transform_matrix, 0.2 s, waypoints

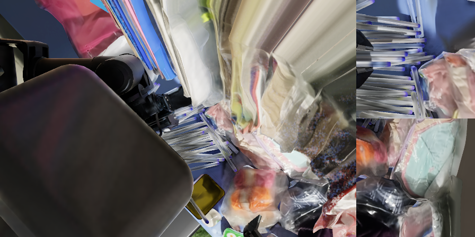R 223 -307 160, 80 21 -57, 25 -97 0, 106. L 234 65 67, 28 -12 -95, -39 -92 0, 24. Camera 138 -60 929, 12 12 -98, 71 -71 0
right matrix: 0.550 0.253 0.796 0.223 0.145 -0.967 0.208 -0.307 0.823 0.001 -0.569 0.160; gripper: 0.106
left matrix: 0.876 -0.390 0.284 0.234 -0.372 -0.921 -0.117 0.065 0.307 -0.003 -0.952 0.067; gripper: 0.024

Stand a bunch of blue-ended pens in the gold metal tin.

right matrix: 0.550 0.254 0.795 0.224 0.145 -0.967 0.209 -0.306 0.822 0.001 -0.569 0.160
left matrix: 0.816 -0.480 0.324 0.229 -0.422 -0.876 -0.235 0.034 0.396 0.055 -0.916 0.086; gripper: 0.000
